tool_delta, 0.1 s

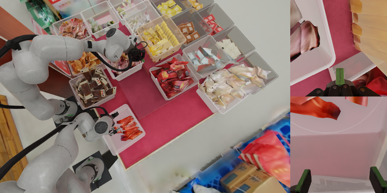R -300 1032 51, -13 97 21, -83 1 -55, 91. L -30 893 488, 50 87 -3, 81 -46 36, 0. Camera 1072, -2 98 21, 100 2 0

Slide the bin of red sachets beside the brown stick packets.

R500500500500500500500 L500498499502500500500
